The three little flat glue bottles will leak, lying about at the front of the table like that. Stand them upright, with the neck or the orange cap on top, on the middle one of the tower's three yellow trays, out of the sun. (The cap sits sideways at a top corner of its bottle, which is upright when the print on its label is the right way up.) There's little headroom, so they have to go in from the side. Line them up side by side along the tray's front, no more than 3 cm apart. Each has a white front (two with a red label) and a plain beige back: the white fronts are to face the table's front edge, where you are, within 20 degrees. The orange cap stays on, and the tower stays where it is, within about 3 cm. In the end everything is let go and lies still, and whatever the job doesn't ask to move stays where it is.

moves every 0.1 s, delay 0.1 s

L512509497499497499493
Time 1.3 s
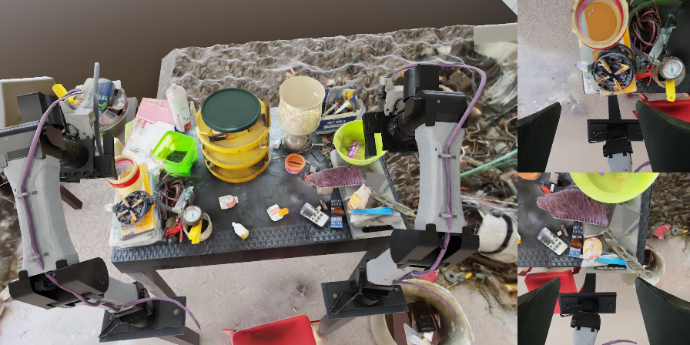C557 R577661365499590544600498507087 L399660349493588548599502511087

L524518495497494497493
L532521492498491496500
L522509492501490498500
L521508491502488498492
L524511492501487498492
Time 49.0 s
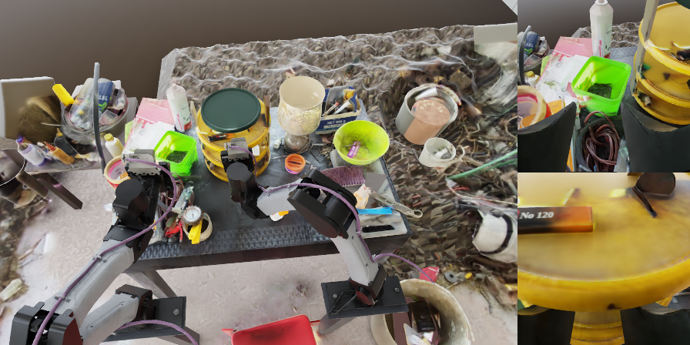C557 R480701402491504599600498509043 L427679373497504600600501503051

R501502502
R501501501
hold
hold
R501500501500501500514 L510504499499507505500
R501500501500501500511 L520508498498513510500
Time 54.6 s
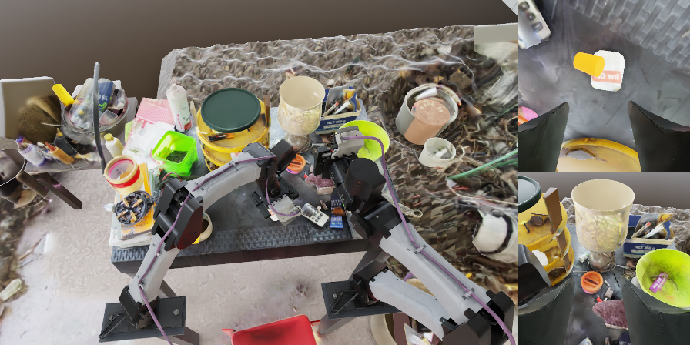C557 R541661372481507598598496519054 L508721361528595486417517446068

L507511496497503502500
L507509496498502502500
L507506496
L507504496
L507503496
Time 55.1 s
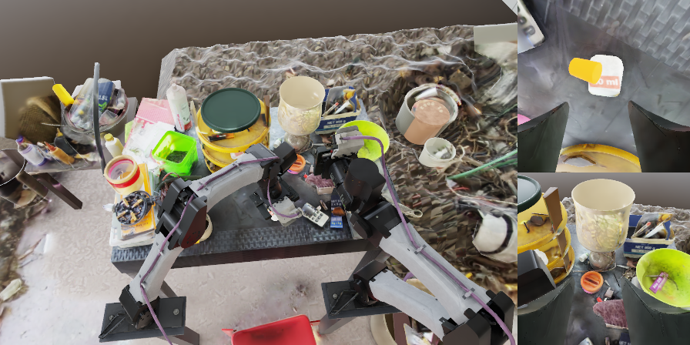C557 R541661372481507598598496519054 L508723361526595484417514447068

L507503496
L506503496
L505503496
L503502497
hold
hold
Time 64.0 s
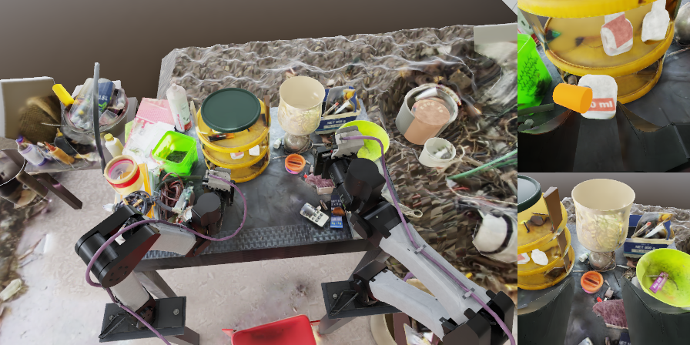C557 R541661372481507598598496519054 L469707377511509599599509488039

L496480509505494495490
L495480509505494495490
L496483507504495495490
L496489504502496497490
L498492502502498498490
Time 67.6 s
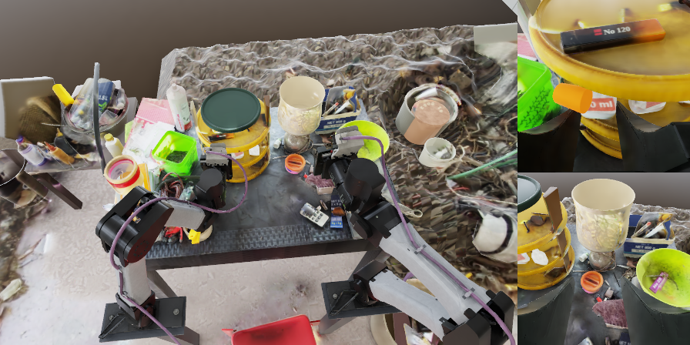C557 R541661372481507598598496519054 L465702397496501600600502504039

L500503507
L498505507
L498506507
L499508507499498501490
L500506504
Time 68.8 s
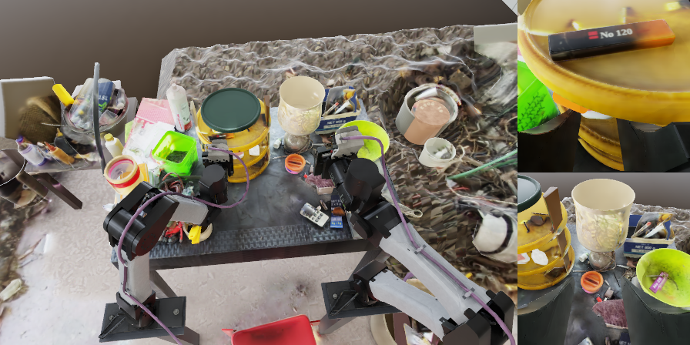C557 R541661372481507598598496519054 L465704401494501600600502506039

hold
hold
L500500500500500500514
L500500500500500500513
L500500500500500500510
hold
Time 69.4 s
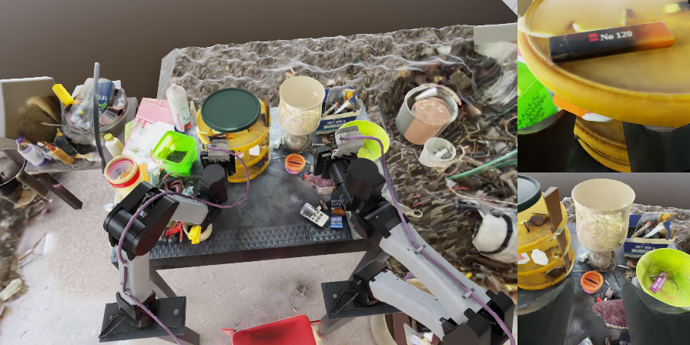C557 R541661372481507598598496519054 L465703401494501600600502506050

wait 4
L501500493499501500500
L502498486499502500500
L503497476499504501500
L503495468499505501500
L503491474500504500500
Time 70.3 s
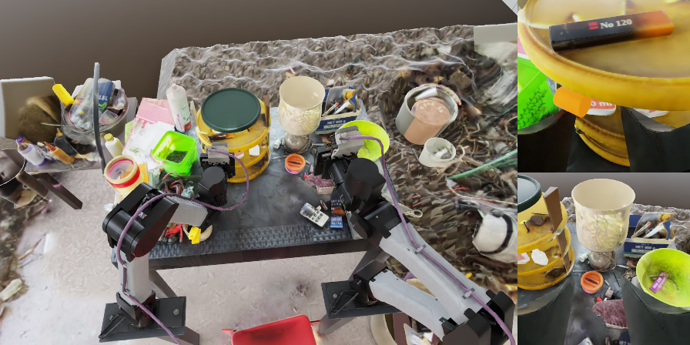C557 R541661372481507598598496519054 L465704398495502600600503505050

L501491476500504500500
L500492476500504500500
L500493475500504500500
L501493478500504500500
L500494480500503500500
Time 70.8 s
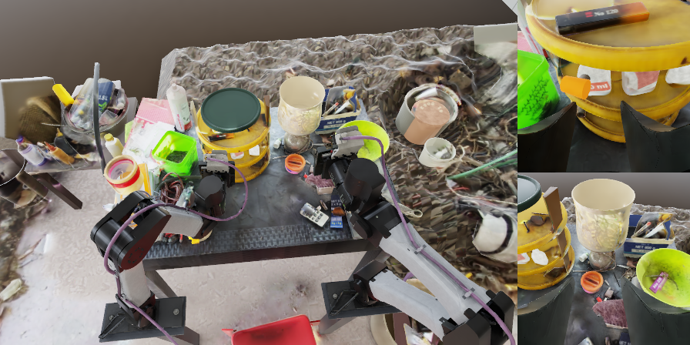C557 R541661372481507598598496519054 L467703390500503600600504500050

L500495482500503500500
L499495483
L499496484500503500500
L499496484
L499497485
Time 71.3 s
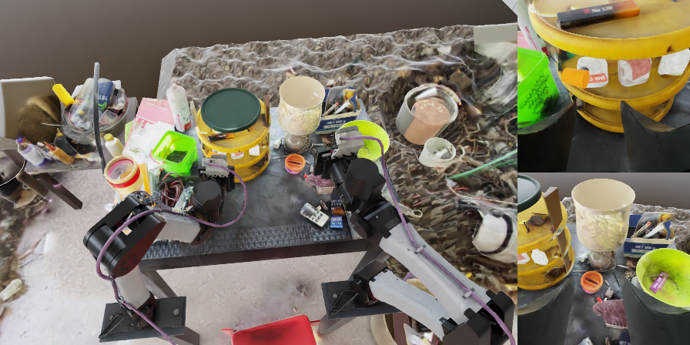C557 R541661372481507598598496519054 L467702386502503600600504497050

L499497488
L498497490
L497496492
L497496492
L498496492
L498497492
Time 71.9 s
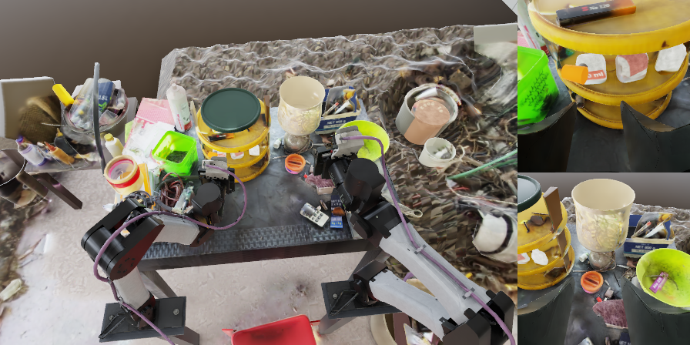C557 R541661372481507598598496519054 L467702384503503600600504497050

L499497494
L499499497
hold
hold
hold
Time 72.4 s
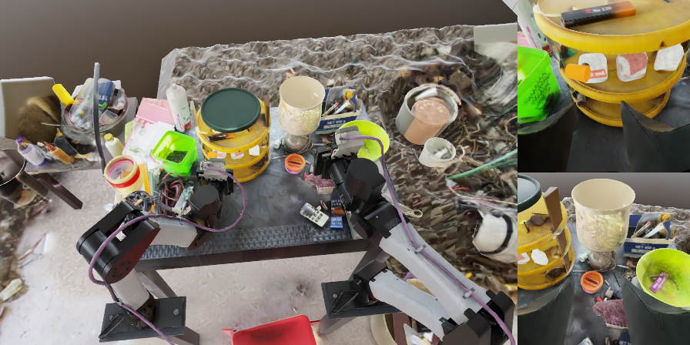C557 R541661372481507598598496519054 L467700383504502600600504496050

hold
hold
hold
hold
hold
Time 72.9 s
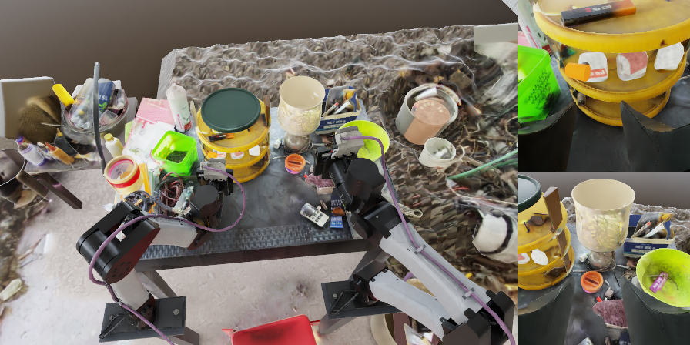C557 R541661372481507598598496519054 L467701383504503600600504496050

hold
hold
hold
hold
hold
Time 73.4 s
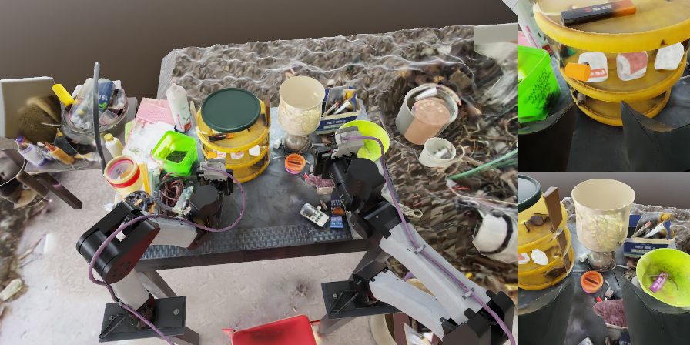C557 R541661372481507598598496519054 L467701383504503600600504496050

done
